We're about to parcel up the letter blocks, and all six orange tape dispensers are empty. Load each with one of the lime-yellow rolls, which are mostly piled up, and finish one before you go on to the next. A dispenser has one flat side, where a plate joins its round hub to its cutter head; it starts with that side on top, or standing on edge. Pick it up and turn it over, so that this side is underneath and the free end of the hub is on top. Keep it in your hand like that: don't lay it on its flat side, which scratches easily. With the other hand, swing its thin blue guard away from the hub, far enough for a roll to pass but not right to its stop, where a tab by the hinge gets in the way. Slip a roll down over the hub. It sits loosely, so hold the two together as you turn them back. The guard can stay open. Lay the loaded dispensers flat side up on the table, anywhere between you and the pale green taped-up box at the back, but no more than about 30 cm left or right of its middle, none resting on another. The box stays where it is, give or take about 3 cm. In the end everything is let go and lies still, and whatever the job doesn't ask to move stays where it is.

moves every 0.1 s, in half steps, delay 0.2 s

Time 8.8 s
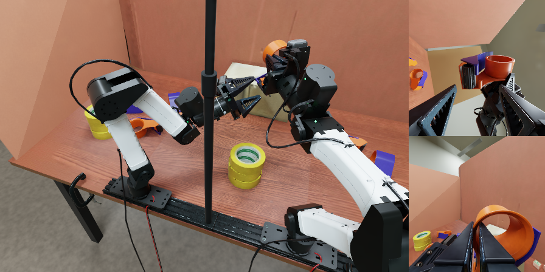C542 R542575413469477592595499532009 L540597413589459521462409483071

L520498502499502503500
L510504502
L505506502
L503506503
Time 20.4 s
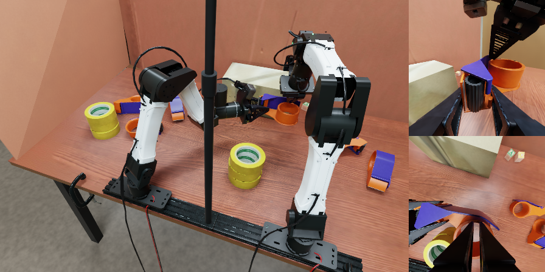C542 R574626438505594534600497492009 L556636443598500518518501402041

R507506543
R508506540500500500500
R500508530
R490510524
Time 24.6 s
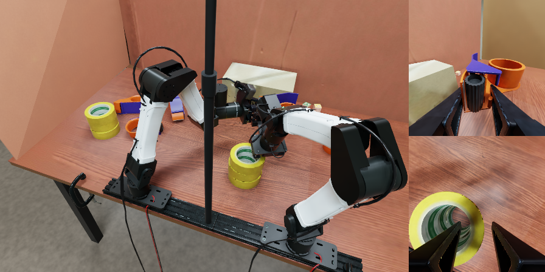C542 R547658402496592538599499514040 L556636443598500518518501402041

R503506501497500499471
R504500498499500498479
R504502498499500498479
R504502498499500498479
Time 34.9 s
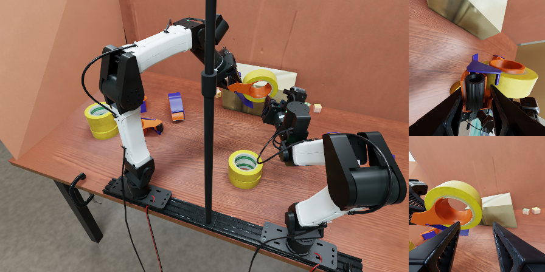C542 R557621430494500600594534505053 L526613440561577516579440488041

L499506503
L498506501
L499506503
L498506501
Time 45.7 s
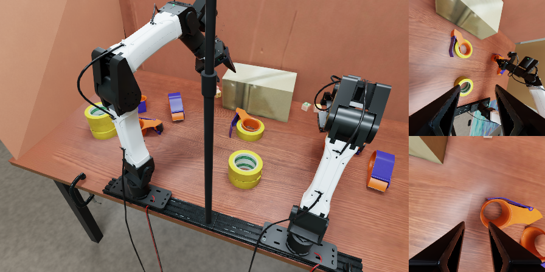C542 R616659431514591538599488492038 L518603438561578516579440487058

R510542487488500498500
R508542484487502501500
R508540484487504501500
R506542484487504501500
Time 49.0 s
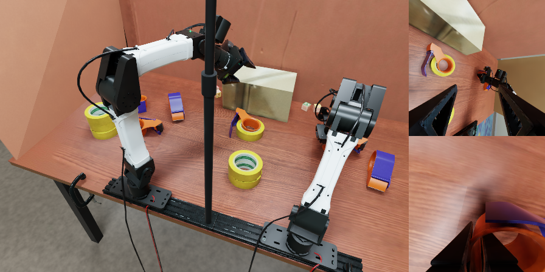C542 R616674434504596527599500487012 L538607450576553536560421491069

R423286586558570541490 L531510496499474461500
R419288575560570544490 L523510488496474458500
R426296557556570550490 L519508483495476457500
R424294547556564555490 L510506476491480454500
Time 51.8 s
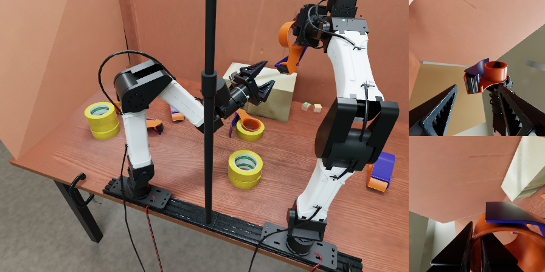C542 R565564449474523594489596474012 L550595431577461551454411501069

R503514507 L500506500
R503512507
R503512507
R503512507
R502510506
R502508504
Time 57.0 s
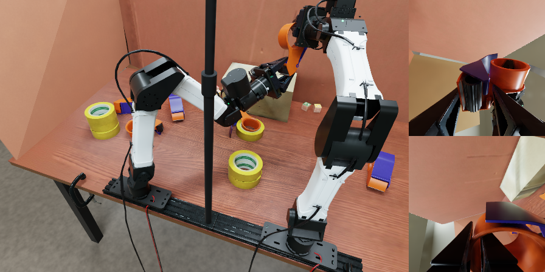C542 R565566450474524594489596473012 L565591433579462549451414513040

L492504497503500501461
L493504494503500501461
R500502500499500498522 L493504494
R500502500499500498522 L493504494
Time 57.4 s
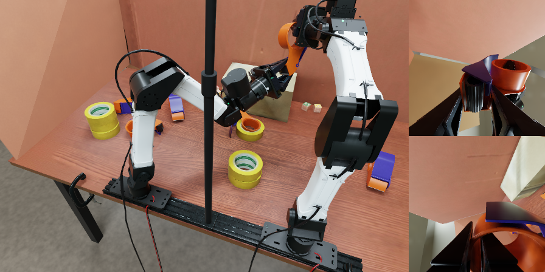C542 R565566450474524594489596473012 L565591433579462549451414513040

R506510498497500499516 L492504497
R512518493495498498500 L494502496
R511514469495496498500 L494498496
R512500445498494496500 L495494498
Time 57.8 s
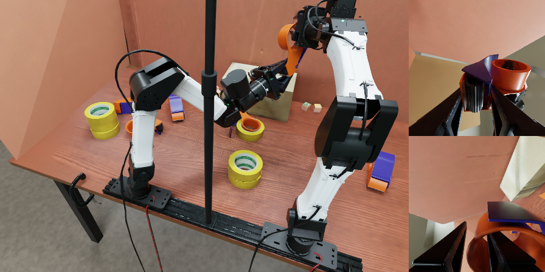C542 R565567450474526593489595471032 L565592432579463548452413513040

R522472413508496477500 L497492499512496502490
R534450390516498461500 L497484499519494505490
R524448392519492427500 L491488521544478516490
R512458410519488401500 L488494540565464527490
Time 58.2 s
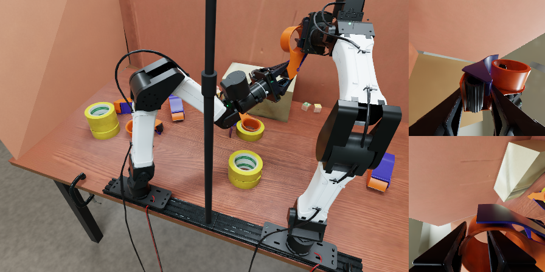C542 R570568440477530593494595468032 L566592429582463544455411509040

R506522452501476389500 L485520558588456543490
R507584482479472387500 L485550578597448555490
R494616492465464395500 L488592579598450567490
R477624492460456404500 L490610569598456574490
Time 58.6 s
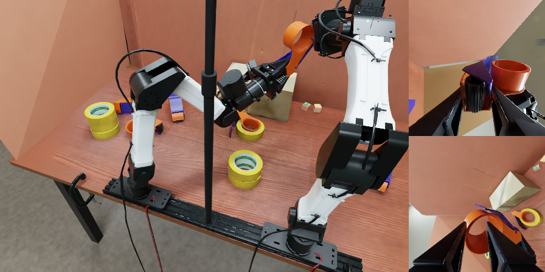C542 R574569428489540591546583469033 L563595436582461541477411460040

R471634497453448413500 L492624542599472580490
R491636504454450417500 L499644518597488587490
R508644503451450419500 L503664497598504589490
R517646499446448418500 L501672487598514589490
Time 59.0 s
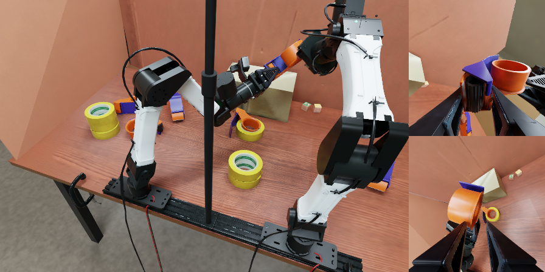C542 R569593426489569571581548466033 L558609445588472540516440422040

R522630500452448427500 L499658477591522577490
R525618498453448435500 L498636470585530564490
R524588501465460452500 L498602479560526544490
R515562505475470467500 L499582483539520531490
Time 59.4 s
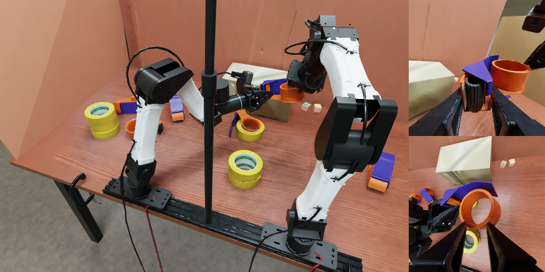C542 R571615425499589546598511481033 L556627445596492527525487404040

R508532503488482481500 L502564488519514520490
R504516498493490488500 L503554497506506515490
R501508497495494493500 L500552504496502512490
R499508498496496495500 L499550509491500510490
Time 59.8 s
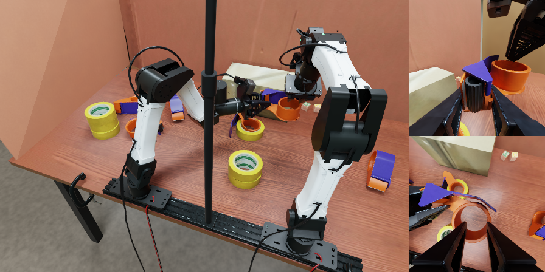C542 R573620426504592540599500490033 L556629442598495518518504402040

R498506501 L500550511489498511490
R499506503 L500550511489498511490
R498506501 L499540509490498508490
L499520507494498502490
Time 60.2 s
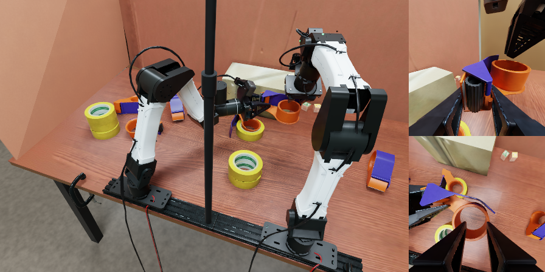C542 R573620425505592539600499491033 L556634442598499517517503402040

L500508504
hold
hold
hold
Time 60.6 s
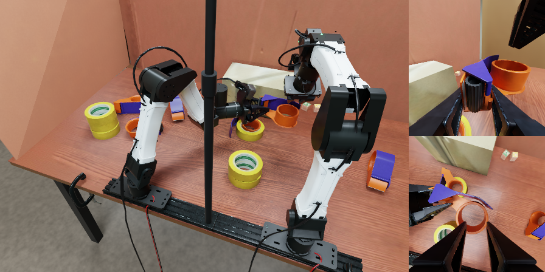C542 R573621425505592539600498491033 L556636443598500518518502402040

hold
R498496512501502502477
R497490523503504501477
R494512533496504502489
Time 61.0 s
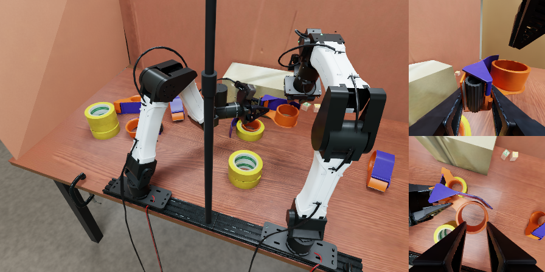C542 R572622426505593537600498492015 L556636443598500518518501402040

R491526541494504502500
R499522539500502504500
R505508539506502504500
R513484536512502504500
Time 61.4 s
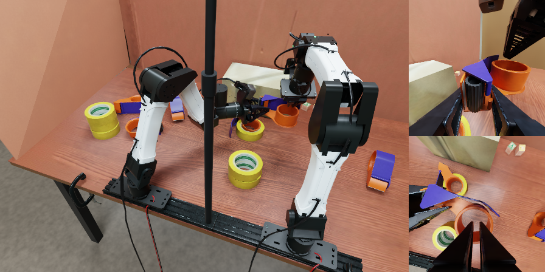C542 R571629429504595531600498493010 L556636443598500518518501402040

R515476535512502504500
R523474545512502504500
R531474552512502502500
R532478556510502502500
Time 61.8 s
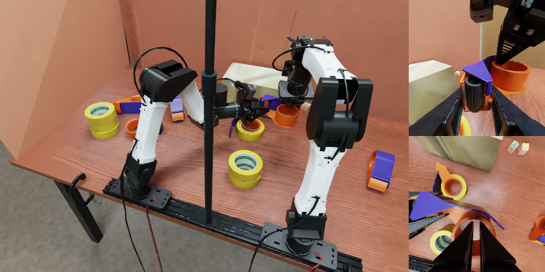C542 R572629433505595532600498492010 L556636443598500518518501402040

R527482554508502503500 L501496497
R523486549507502501500 L501496497
R519486546507502501500 L501496497
R511484537505502502500 L501496497
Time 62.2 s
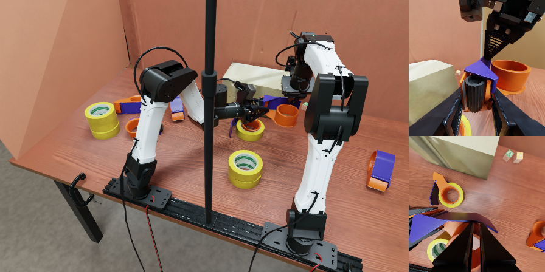C542 R576629441505594533600497491010 L556637443598500519519501402040

R506484530505502502500 L501496497
R503456518512502502500 L499496498
R499428509515502500500
R490436480507506501500 L500500500503498501490
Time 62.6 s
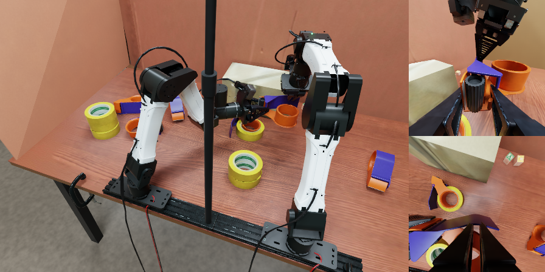C542 R577629444505594532600497492010 L556637443598500518518501402040

R479456455499510503500 L499504503
R449484420494512502540 L498512510502492504490
R425496395499514498540 L495520515502488504490
R414508378507516497520 L495518515500488504490
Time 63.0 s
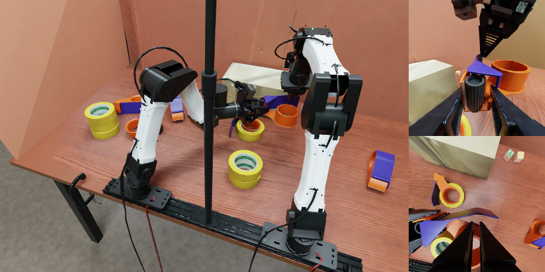C542 R571629435505597526600497491039 L556637443598500519519501402040

R414522373512518497500 L497514514499486503490
R429552372512518497500 L503502507498490501490
R433580366507518501500 L506492508498490496490
R442596372509514505500 L506480510500490494490
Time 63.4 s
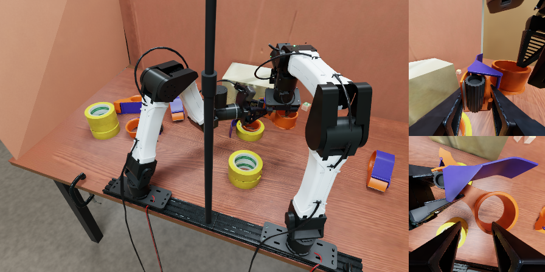C542 R557634417510595529599493490050 L556639442598502520520502402040

R459586387515512505500 L509478505501494493490
R474562422518508507500 L509482501500496494490
R481548454519504509500 L510484498
R490528487516506506500 L509488501
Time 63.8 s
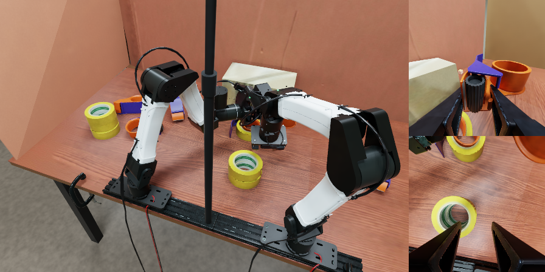C542 R547652396508595531599495491050 L556638443597500523523501403040

R496512500512506504500 L507490501
R500496511510508504500 L506490504
R501490508509506505500 L507490501
R501488508508506503500 L507490501
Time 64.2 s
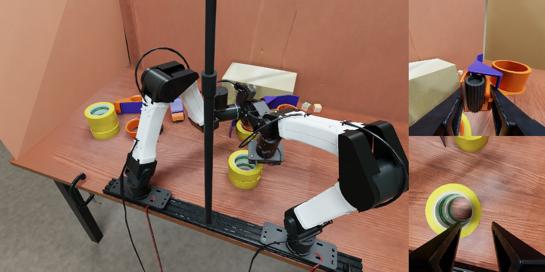C542 R546658393506593535600497491050 L556637443597500523523500403040

R501488508508506503500 L505490502
R501486508508506503500 L504490505
R501486508508506503500 L502490506
R502488506506506504500 L502492504
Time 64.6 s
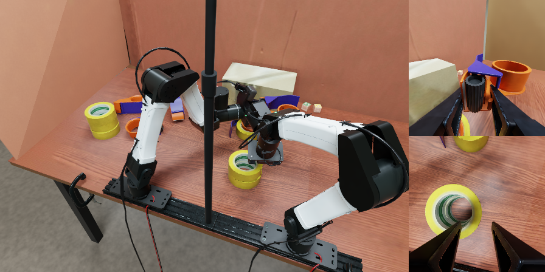C542 R546658394506593536600497491050 L557637443597499524524500403040

R502490504505504502500 L501496502
R502496504
hold
hold
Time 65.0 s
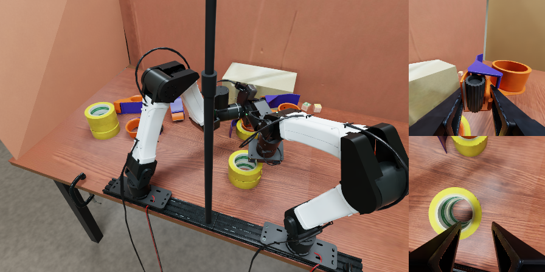C542 R546656394506592538599499489050 L557636443597499524524500403040

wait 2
R502518499496498500500
R504536498489498500500
R506556504489496500500
R504572509489496500500
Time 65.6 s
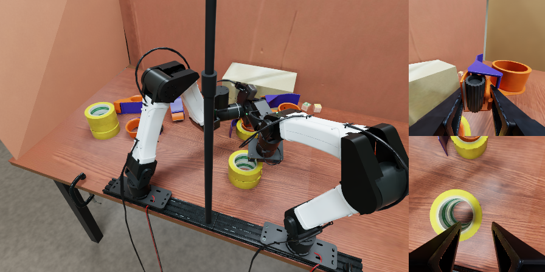C542 R546658396506592539599499488050 L557636443597499524524500403040

R500566511492494501500
R499558509492496501500
R502538506494496500460
R503524501493496499460
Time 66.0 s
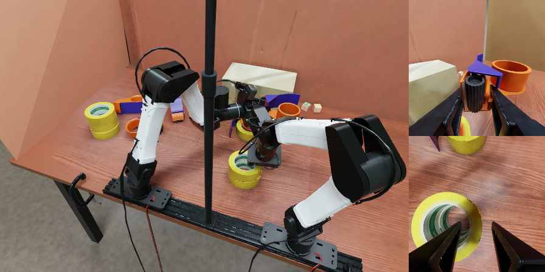C542 R547666399506592539599499487050 L557636443597499524524500403040

R500516496493496499471
R500516494493496499479
R496510495496496500479
R494504496498494501479
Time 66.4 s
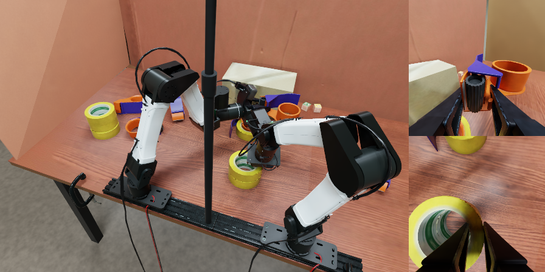C542 R547667400506592540599500486022 L557636443597499524524500403040

R494502496
R495500498
R489478505500492504490
R482454514502488510490
R467408514503474518490
R452366520507462527490
R455318521518454538490
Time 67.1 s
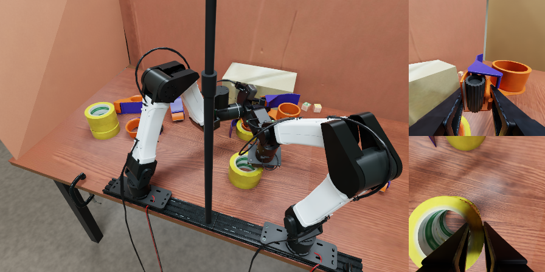C542 R547663397503594535600500491022 L557636443597499524524500403040

R463296515524450542490
R490300508526456537490
R510312509527462534490
R543336530524476527490
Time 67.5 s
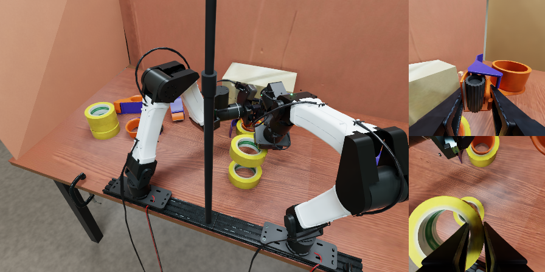C542 R548635398484591539599515505022 L557636443597499524524500403040

R567352552525486522490
R588388585523490519490
R600422603518492516490
R605462610512492514490
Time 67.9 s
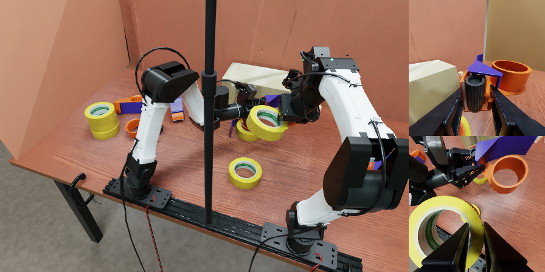C542 R563616404480586546598522502022 L557636443597498524524500403040

R605484612512492514490
R584512593510492513490
R565530577508492514490
R527518554511490511490
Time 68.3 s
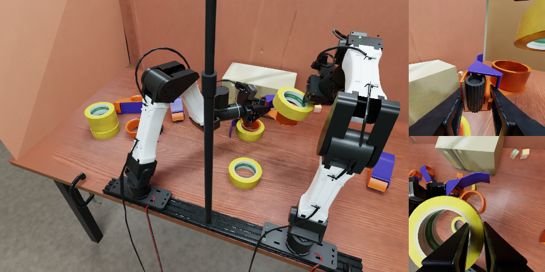C542 R584618420479586546597525497022 L557636443597498524524500403040

R504500542516490508490
R488482529516490508490
R484482518513490510490
R481484512509490511490
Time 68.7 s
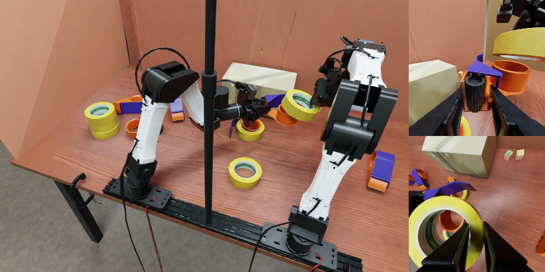C542 R590623426479586547597525497022 L557636443597498524524500403040

R481484512508490510490
R483484511508492510490
R483484511508492510490
R485486511508492510490
